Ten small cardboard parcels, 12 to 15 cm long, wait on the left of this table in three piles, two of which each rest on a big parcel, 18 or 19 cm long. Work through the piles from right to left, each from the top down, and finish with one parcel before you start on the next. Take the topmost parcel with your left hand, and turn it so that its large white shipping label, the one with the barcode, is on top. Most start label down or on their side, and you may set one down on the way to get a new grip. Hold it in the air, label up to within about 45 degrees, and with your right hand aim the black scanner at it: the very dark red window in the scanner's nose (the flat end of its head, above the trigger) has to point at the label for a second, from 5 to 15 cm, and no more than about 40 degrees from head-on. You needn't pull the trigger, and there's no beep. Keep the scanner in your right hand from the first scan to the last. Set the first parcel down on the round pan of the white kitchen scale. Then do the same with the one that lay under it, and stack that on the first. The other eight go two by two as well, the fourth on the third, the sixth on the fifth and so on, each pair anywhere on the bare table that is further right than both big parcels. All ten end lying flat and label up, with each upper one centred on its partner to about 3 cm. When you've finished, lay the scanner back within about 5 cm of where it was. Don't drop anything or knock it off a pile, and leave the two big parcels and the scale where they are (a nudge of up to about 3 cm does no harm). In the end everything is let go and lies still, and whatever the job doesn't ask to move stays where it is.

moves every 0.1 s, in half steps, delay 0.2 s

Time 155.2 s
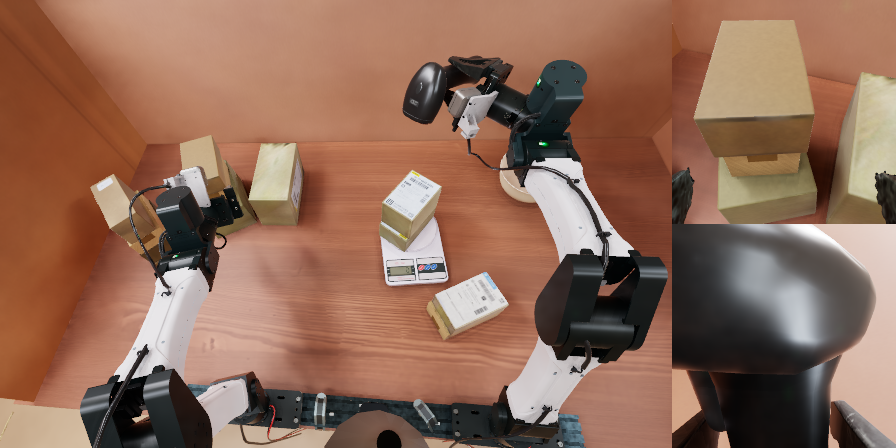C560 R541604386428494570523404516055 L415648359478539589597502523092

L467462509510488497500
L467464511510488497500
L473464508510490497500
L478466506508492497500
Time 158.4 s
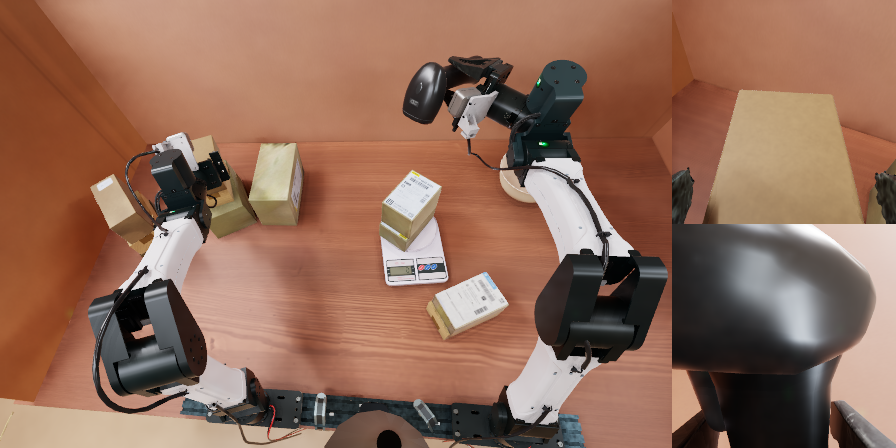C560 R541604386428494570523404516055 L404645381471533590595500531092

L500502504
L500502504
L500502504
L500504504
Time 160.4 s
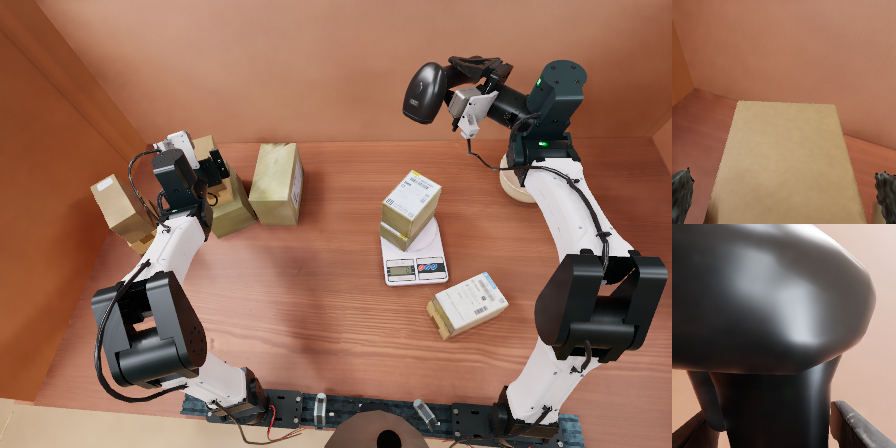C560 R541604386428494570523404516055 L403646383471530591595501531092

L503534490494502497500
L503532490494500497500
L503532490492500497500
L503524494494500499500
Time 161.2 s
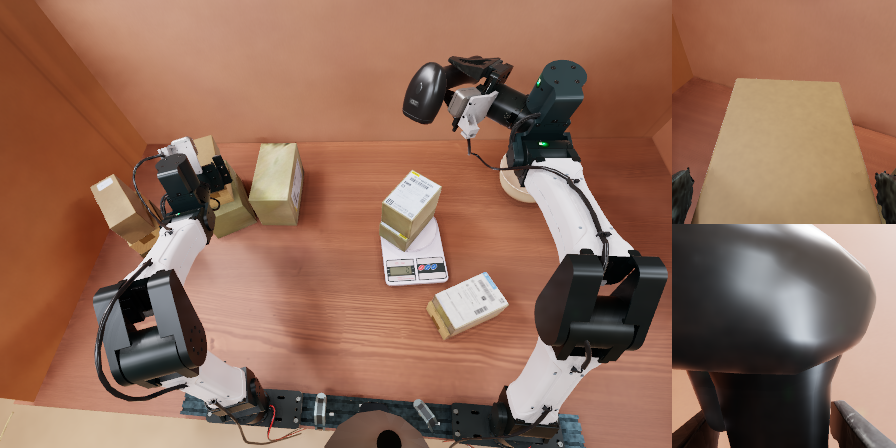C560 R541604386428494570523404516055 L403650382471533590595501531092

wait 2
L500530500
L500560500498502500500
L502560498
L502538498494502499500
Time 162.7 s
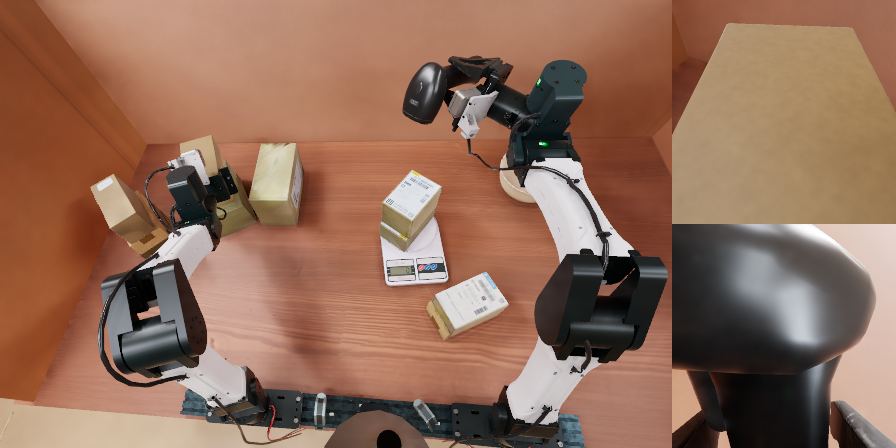C560 R541604386428494570523404516055 L404659381471535589595502530092

L500490502502500500482
L498490500502500500482
L500492500502500500482
L500456502508500501490
L500420502514500505490
L502398498510492495490
L504378498505484486490
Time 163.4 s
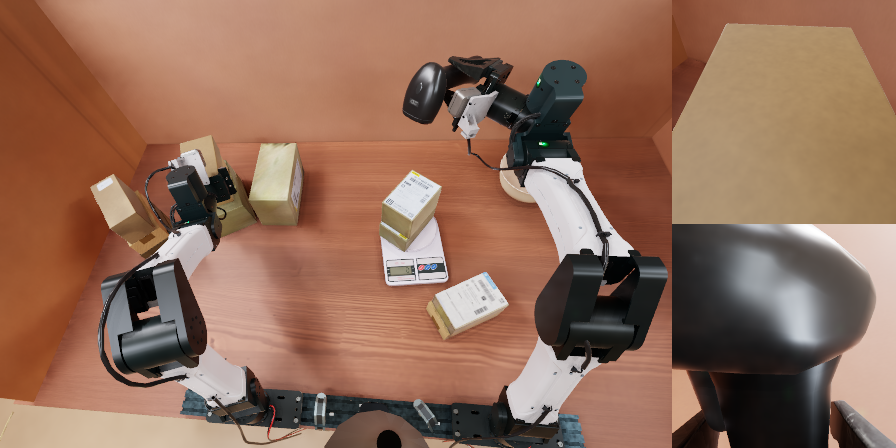C560 R541604386428494570523404516055 L404659381471536589595502530084

L511376491502474476490
L517386485504468472490
L528408472501464468490
L529424461499460466490
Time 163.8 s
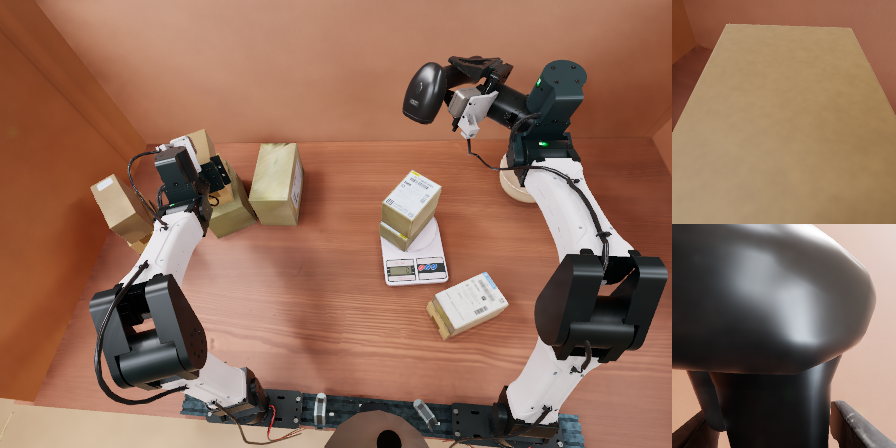C560 R541604386428494570523404516055 L406647378468549581592495539084

L532432453499458464490
L534432449501458466490
L533436445503456466490
L533442443503456466490
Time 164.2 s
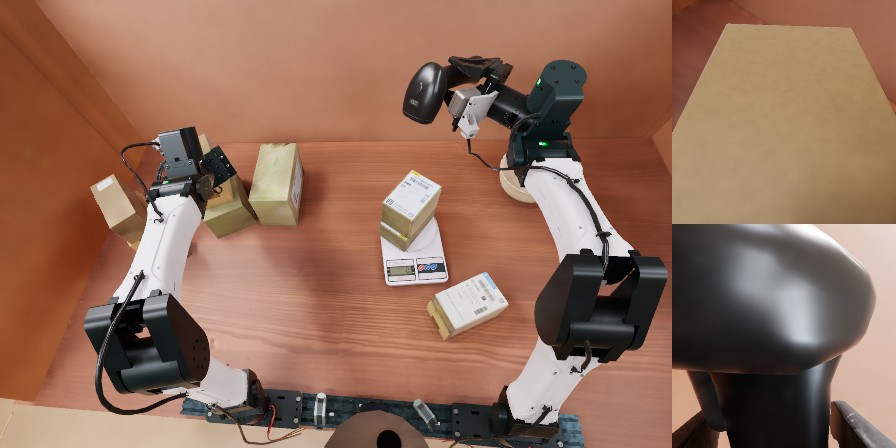C560 R541604386428494570523404516055 L412644370466564569584487553084

L533454439501456464490
L531462439501456464490
L529472439501458464490
L529478441499458464490
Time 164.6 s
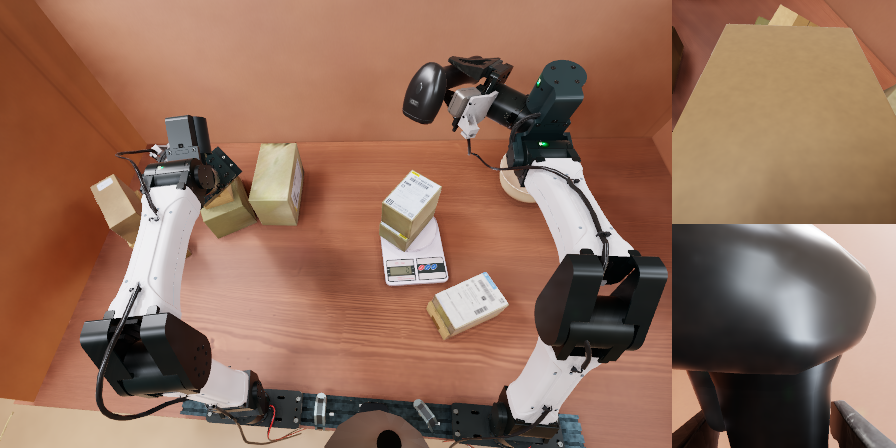C560 R541604386428494570523404516055 L419642359468577554569480569084

L529488443497460462490
L532496447497462460490
L532506449495464460490
L530512449493466460490
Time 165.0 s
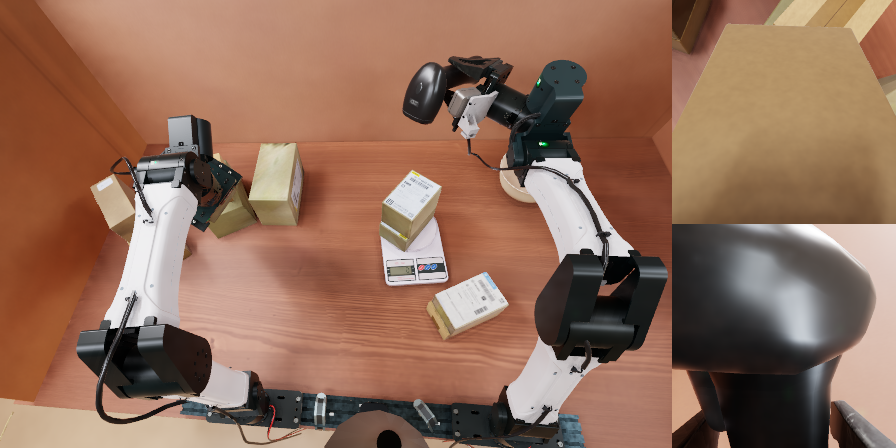C560 R541604386428494570523404516055 L423644348473587541551477583084

L528522451490466459490
L528534449488466459490
L526552448482466457490
L528562447478466458490
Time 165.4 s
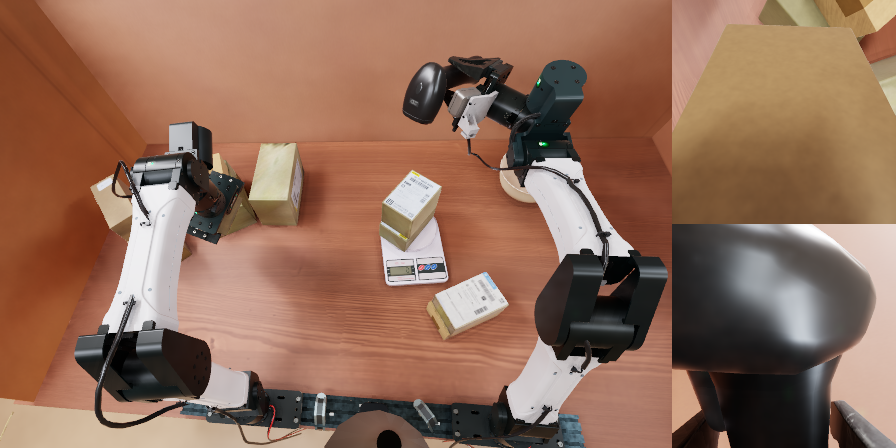C560 R541604386428494570523404516055 L429648340488595530531475592084

L530568451476466458490
L532568453476468458490
L533570459476468456490
L533570465476468456490
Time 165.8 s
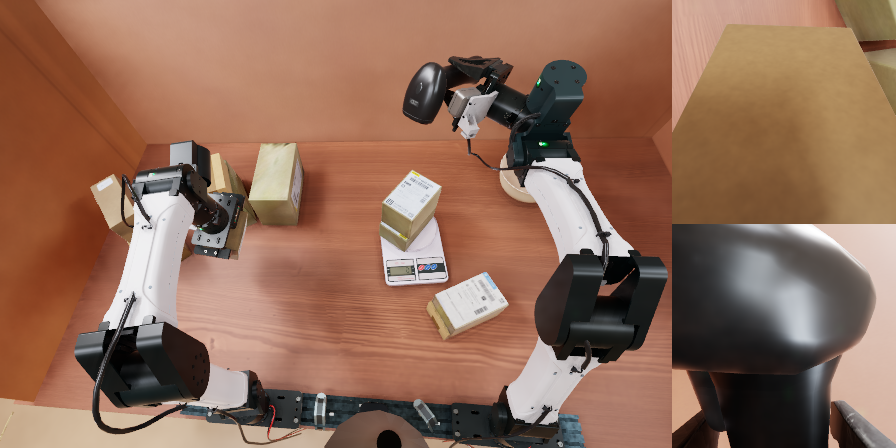C560 R541604386428494570523404516055 L432659332505598517513482598084

L530570473474470456490
L526570478472472456490
L521556484477478468490
L517550489484484477490
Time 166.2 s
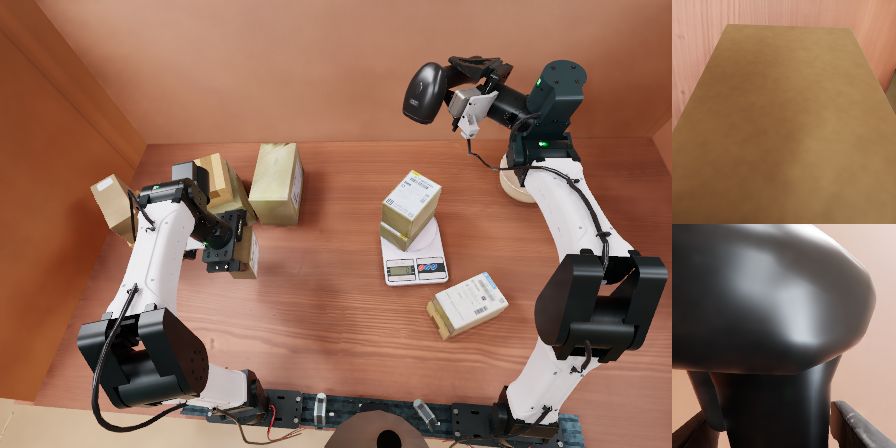C560 R541604386428494570523404516055 L435667329520597510499490600084

L513544491489488485490
L509546489487490487490
L507544485487490489490
L505538488487492491490
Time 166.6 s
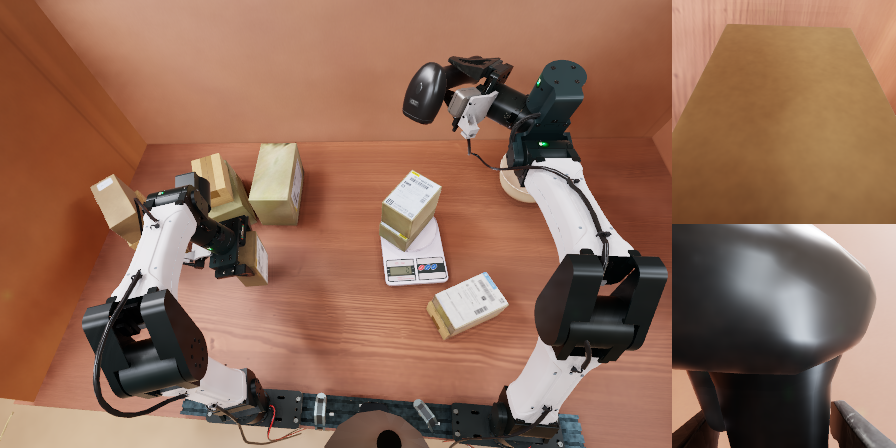C560 R541604386428494570523404516055 L437674329528596508493494600084

L505534486487492493490
L505534488489492493490
L503536488487492493490
L503536486487492493490
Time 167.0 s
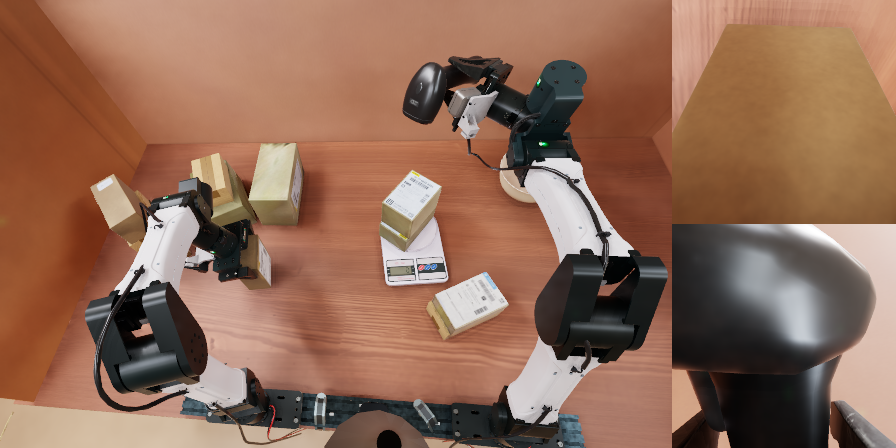C560 R541604386428494570523404516055 L437676329530595507492495600084

L503530488487494493490
L505522486490494495490
L505518488490494495490
L503516488490494495490
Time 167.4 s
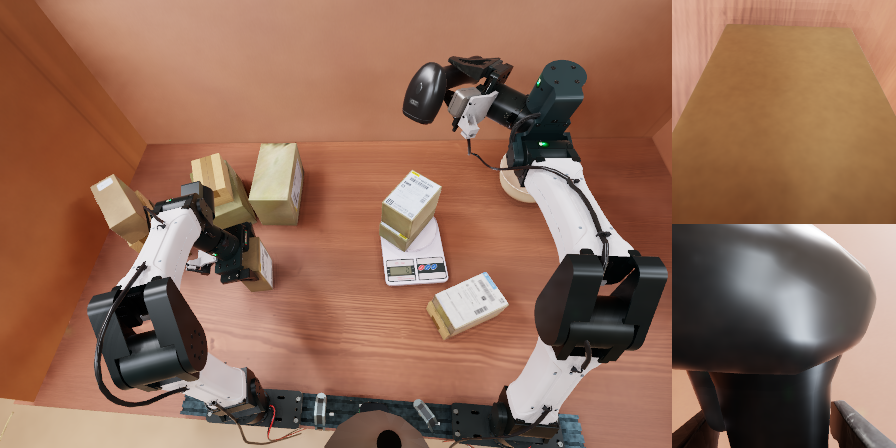C560 R541604386428494570523404516055 L437679329531595506492496600084

L503516488490494495490
L503516488490494495490
L503514488492496497490
L503508492496496498490
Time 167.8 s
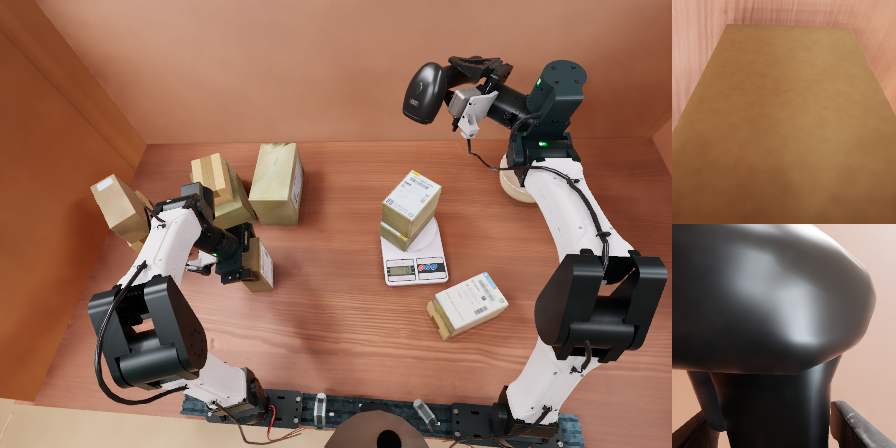C560 R541604386428494570523404516055 L437680329531595505491498600084

L502504496
hold
hold
hold
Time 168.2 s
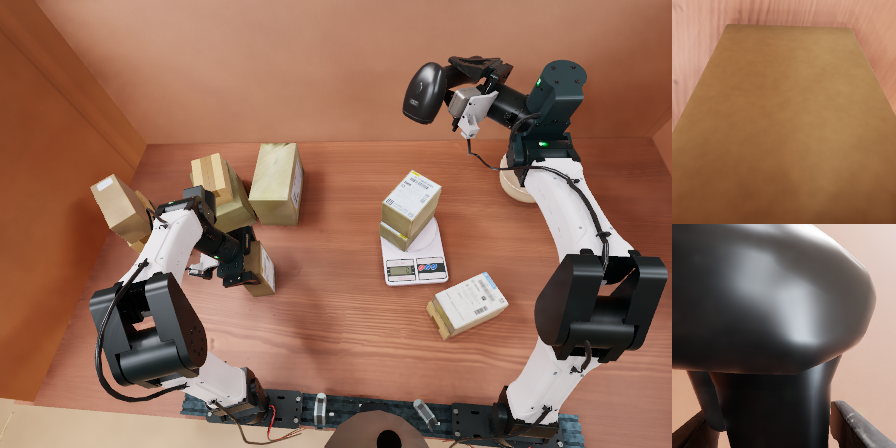C560 R541604386428494570523404516055 L437681327532595503489500599084

L500498500500500500514
L500498500500500500510
L500498500500500500508
hold
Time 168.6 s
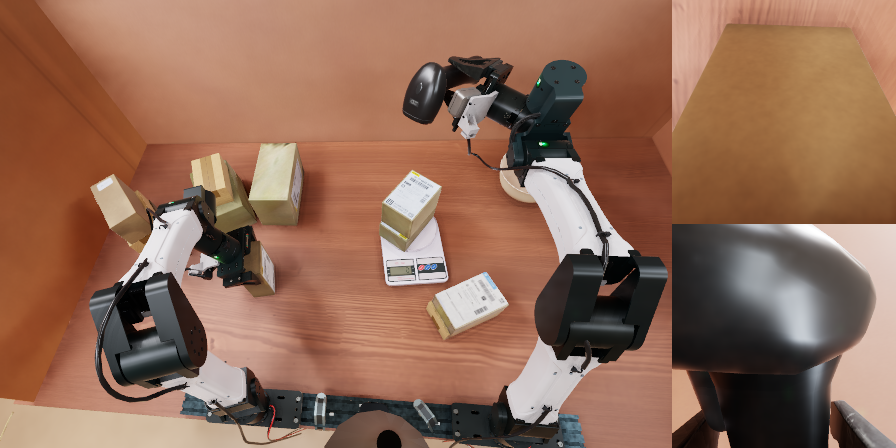C560 R541604386428494570523404516055 L438681327533594503489500599091

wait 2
L496472504
L497442508
L493426517503502516500
L492424519505502530500
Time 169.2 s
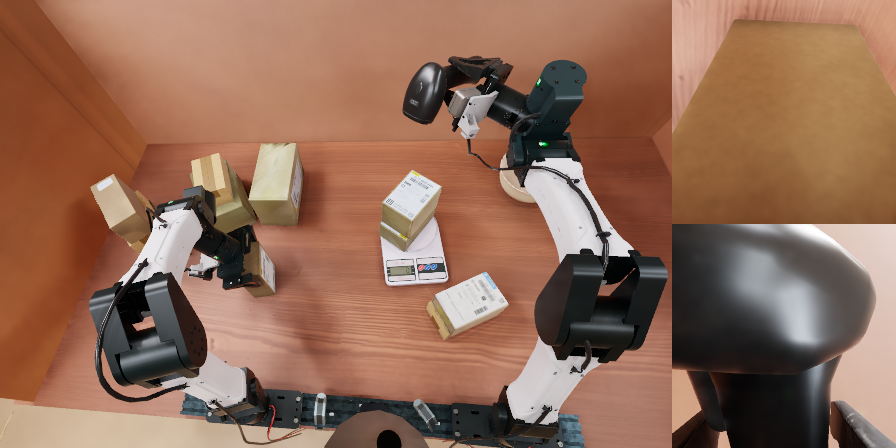C560 R541604386428494570523404516055 L438676327533594501488503599092

L489430509502500542500
L490428505502500548500
L484426503504500552500
L480424504505498554500
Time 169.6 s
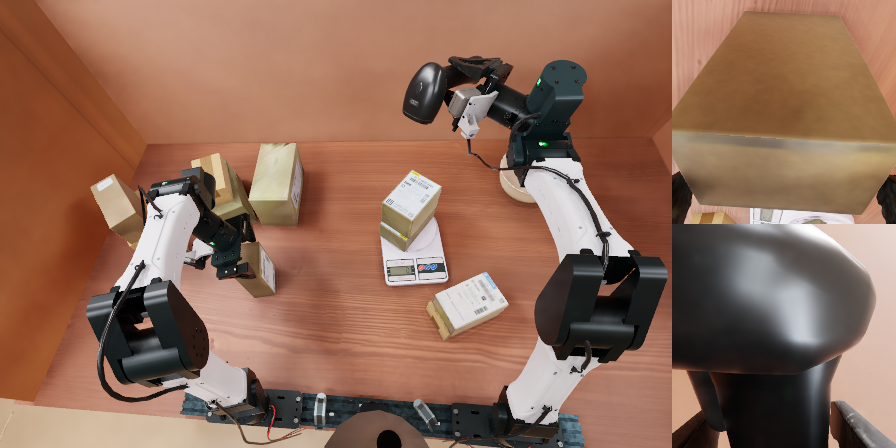C560 R541604386428494570523404516055 L438667328518598498489504599092

L480446506510542541500
L481466508512588527500
L484480503507626515500
L490482503507648511500
